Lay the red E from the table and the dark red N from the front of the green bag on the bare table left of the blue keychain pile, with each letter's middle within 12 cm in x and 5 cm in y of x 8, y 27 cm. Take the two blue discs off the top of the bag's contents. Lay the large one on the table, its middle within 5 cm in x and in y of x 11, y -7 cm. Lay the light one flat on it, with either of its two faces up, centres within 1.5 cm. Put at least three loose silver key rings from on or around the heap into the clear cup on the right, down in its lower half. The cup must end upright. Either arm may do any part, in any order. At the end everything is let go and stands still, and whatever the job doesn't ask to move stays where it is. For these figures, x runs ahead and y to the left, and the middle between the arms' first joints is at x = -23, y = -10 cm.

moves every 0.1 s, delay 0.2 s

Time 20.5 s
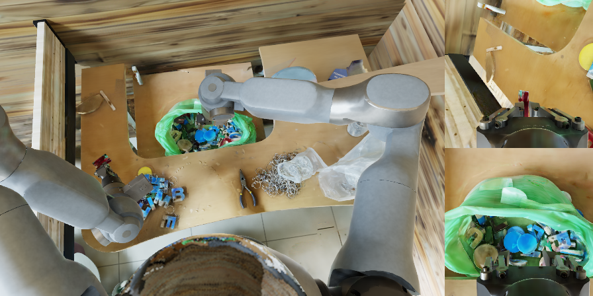C570 R485727347488598513599510513052e577624312 L405717313454564561539576449009e398591290

R500507500 L496503499e505500503
Le505497503
hold
hold
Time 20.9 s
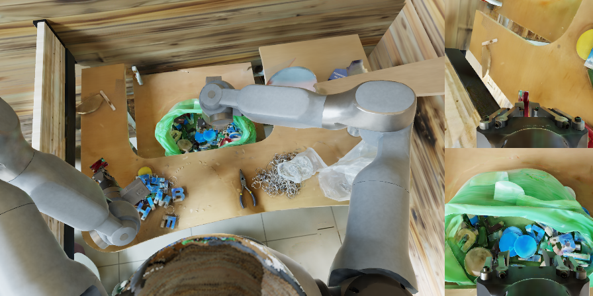C570 R485734348488599513599510512052e575629312 L402721312453564561539577449009e398595292

hold
R499511502 L500507501
R498521503 L500515500
R499525502 L501516500
R499521502 L501514501e514510512
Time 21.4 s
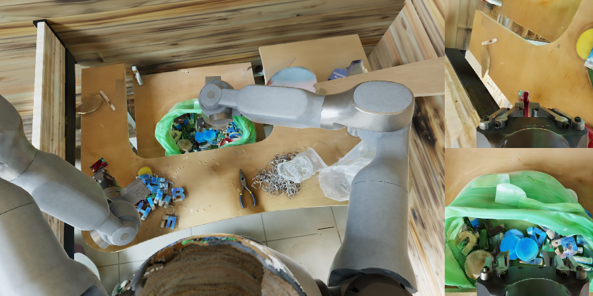C570 R484736349488598513599510513052e574630312 L402722312453564561539577450009e399596293

R500514502e493499502 L501510501e517505512
R501510500e494496502 L499508500
R501506501 L499506499
R500504501 L500505500
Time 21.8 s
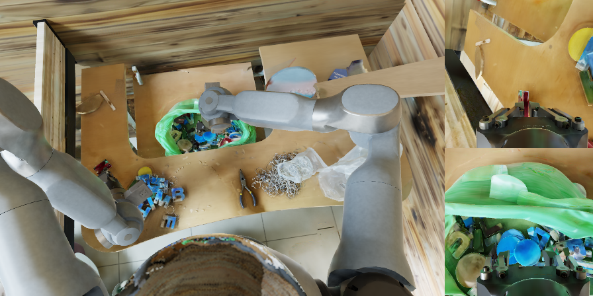C570 R484744349488598513599510513052e571633312 L402727312453564561539577450009e403601296

R501502500500500500480 L500502500500500500526e512499506
R501502500499500500480 L501501500500500500526e512497506
R500501499499500500486 L500500501499501500520
R500501499500500500491 L500500500500500500505
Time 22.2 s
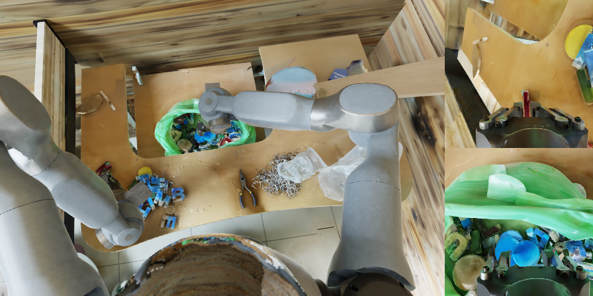C570 R484745349488598513599510513045e570633312 L402729312453564561539577450021e405602298

R500501499500500500491
R500501499500500500491
hold
R501491498 L506494492
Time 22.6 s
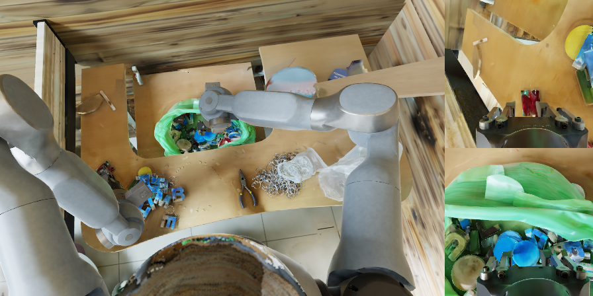C570 R484745350488599513599510513043e571633312 L402729312453564561539577449033e406602298

R502481497 L513487484
R503472497 L513476487495494489500
R504467497 L507467495492487478500e470411447
R506462494504500501490 L517461514495486479527e476418443
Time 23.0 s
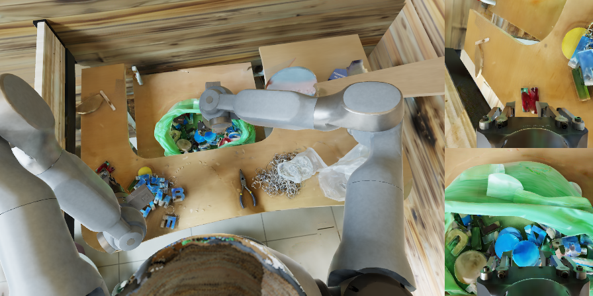C570 R485741348489599512599510513043e572630312 L404726308454566559542575449033e406598296

R507457492507500502490 L531467524496488483527
R511455488507499502490 L546475532498491485518
R514455487508499502490 L549478537499492488500
R524462487507499501490 L552483537498493489500
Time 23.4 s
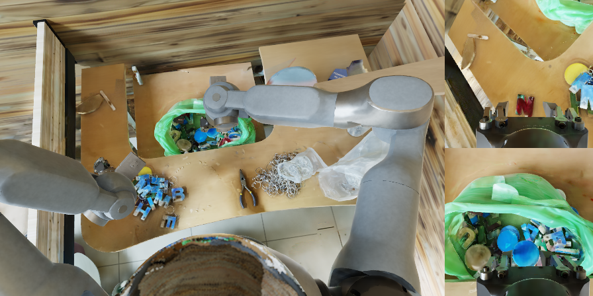C570 R488726346488598518599510512043e581623310 L414714312465583542570553453057e398571279

R532470484505499501490e542494478 L553485538498493489500e507501507
R540480486504500501490e547500472 L553492537497490484500e499509507
R542488485503499501490 L554498536495487479500
R544492485503499500490 L552500538494485479500
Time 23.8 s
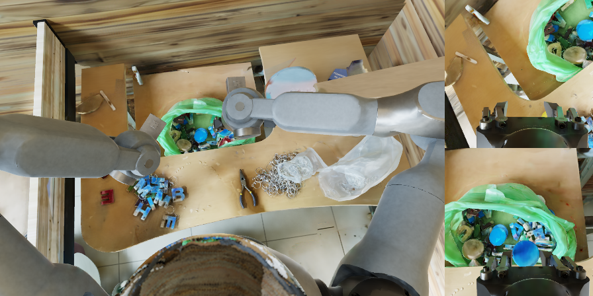C570 R500712341486595527599510513043e595617303 L436708324476591534584537460059e400569279

R544492486503499501490 L552503538494485479500
R541492487503499501490 L548511535495486479500e494535519
R539493489 L544518532494486480500e490544519
R528494491502500500490 L532529523496491488500
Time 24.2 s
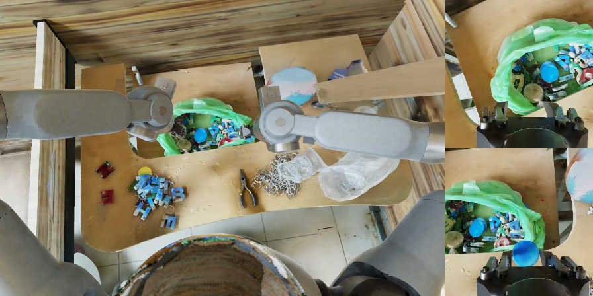C570 R518709335485594531598511514043e613616288 L459709337501598522597505476059e400576284

R521495494 L521535518499497497500
R509497496 L515541508
R503498500 L510543508e503544516
L506538505e496545510
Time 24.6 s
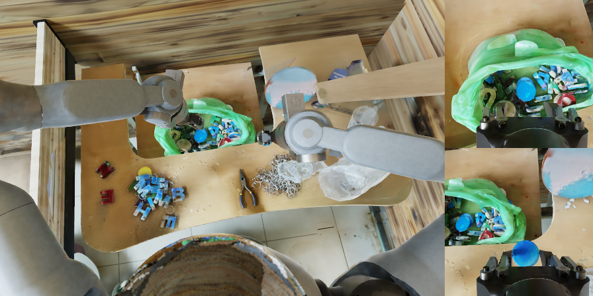C570 R529707332485593533598511514043e622615277 L472721345512598518599490486059e402591293

L506533503
L503516503
L502505502
hold
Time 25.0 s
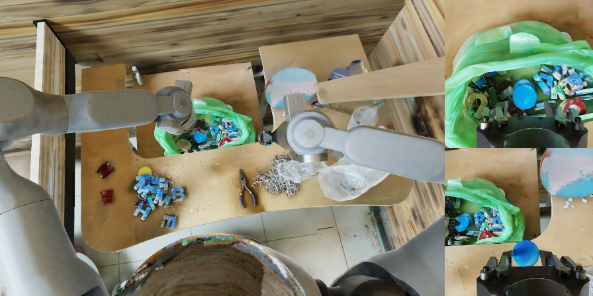C570 R529707332485593533598511514043e622615276 L475735347512598517599490487059e403605297

hold
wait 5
L500510502
L501521504
L501523504e500525503
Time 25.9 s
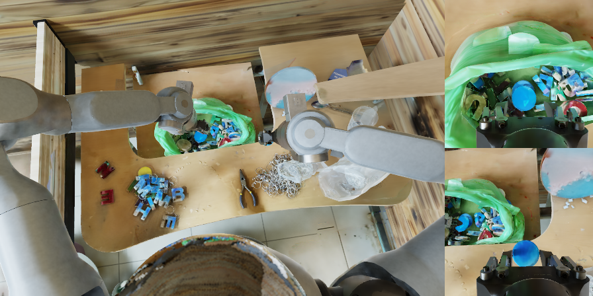C570 R529707332485593533598510514043e622615276 L475736347512598518599490487059e404607298

L500520504e498525501
L500513503
L499509501
L500506500
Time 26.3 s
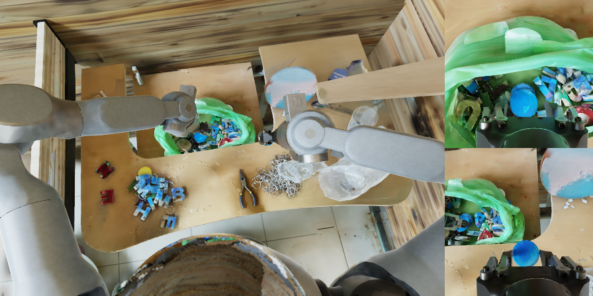C570 R529707332485593533598510514043e622615276 L476744349512598518599490487059e405614299

L500505499e495511498
L500503500500500500477e495509497
L499501500500499499477
L498500500500500500483
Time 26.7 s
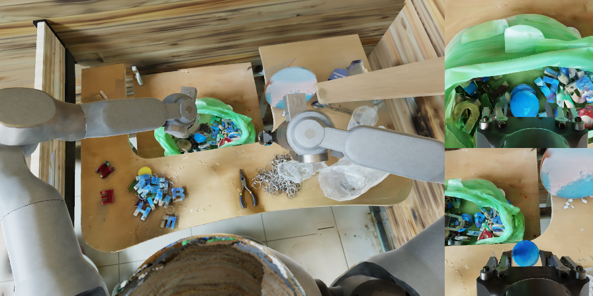C570 R529707332485593533598510514043e622615276 L477747349512598518599490486056e405617299

L498500500500500500491
L499500499500500500491
L499500499500500500491
L498486497
L497472494
L502458488502498501490
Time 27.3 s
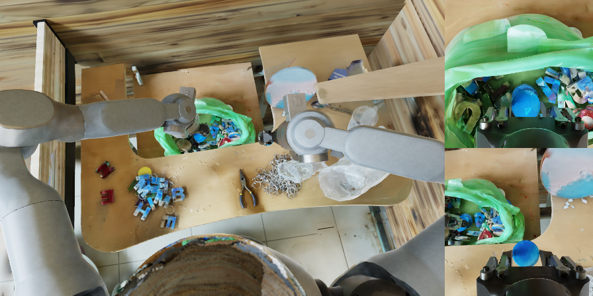C570 R529707332485593533598510514043e622615276 L476746349512598518599490487046e404617298

L507452481504495503490
L516454465505494503490e487491491
L519460453505494504490e489501493
L521481438504495503490
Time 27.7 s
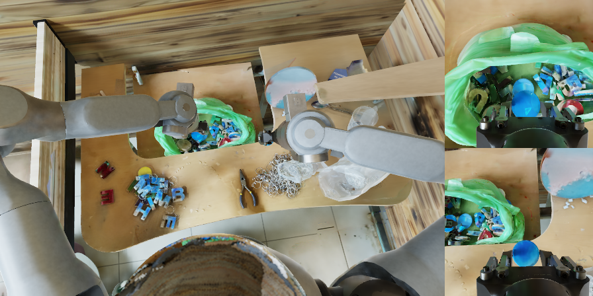C570 R529707332485593533598510514043e622615276 L475730344507597523600494493046e400609296

L521497433504496502490
L516510439501498502490e511524509
L512514450501499502490e512529509
L508521468
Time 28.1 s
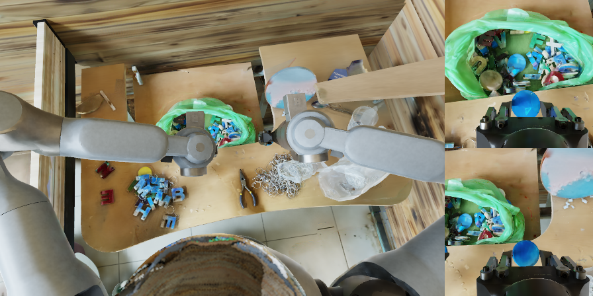C570 R529707332485593533598510514043e622615276 L481723323500595531600499503046e400611296

L506526478
L500521491
L500515497
L500508501
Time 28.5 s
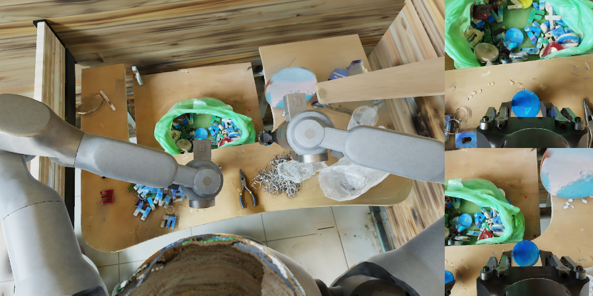C570 R529707332485593533598510514043e622615276 L484731311499595531600500504046e403620298

L500506500
L501503500500500500515
L500501500500500500515
L500500500500499500512
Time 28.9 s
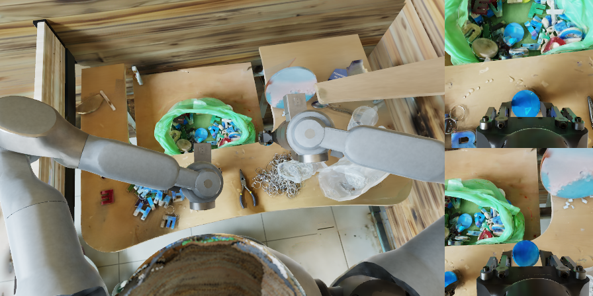C570 R529707332485593533598510514043e622615276 L484734311499595531600500504047e404622299

hold
hold
hold
hold
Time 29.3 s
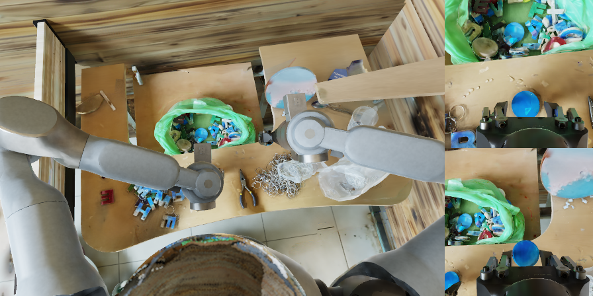C570 R529707332485593533598510514043e622615277 L484734311498595531600500504059e404622298

R491502492 L499488499
R482504484 L498475498
R468508472 L485467500500503499500
R461510465 L470468501499505500500
R457512461 L456474503499505500500
R457514462 L451479504500506499500
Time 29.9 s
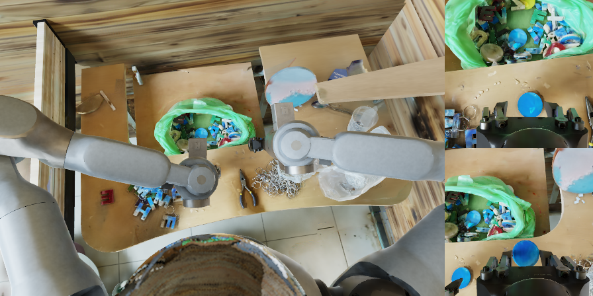C570 R520708326486593534599510514043e616617284 L479725311499595530600501502060e397616294

R459516468e453502540 L445482504499505500500
R463517473e451498536 L448482504499505500500
R468518482 L450483505500505500500
R469520486 L451484504499505500500
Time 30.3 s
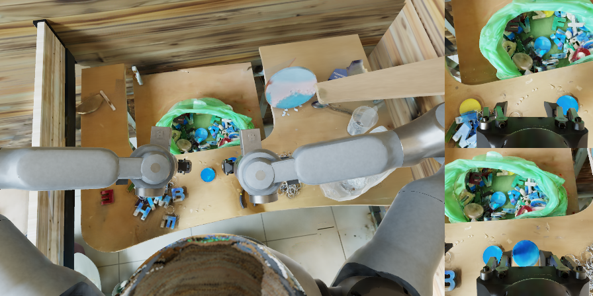C570 R502713312485593533598511514043e600620300 L458717313501596529600500494060e377607275

R474520489e457500520 L463487503499503500500
R479517492e461493516 L473490505500502500500
R491508500 L488495503
R498503501 L495498502
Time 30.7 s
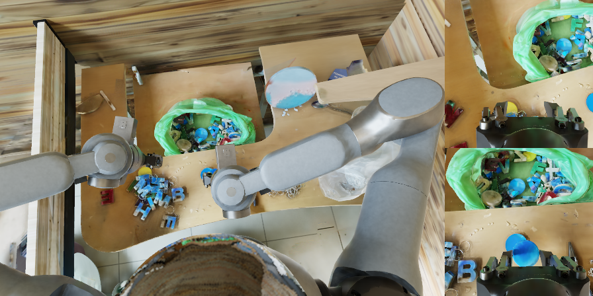C570 R489721306484593533598511515043e583622310 L441711314503596527599501487060e365605255

hold
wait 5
R494511503
R488521507
R490523508
